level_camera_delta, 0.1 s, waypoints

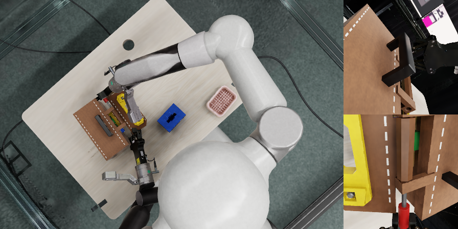R -259 1273 150, -48 86 -18, -70 -50 -51, 14. L -147 1297 16, -26 23 94, 45 -83 33, 5. Camera 1421, 0 100 6, 100 0 0

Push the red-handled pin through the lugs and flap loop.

R504500494500499501486 L500500500500500500495
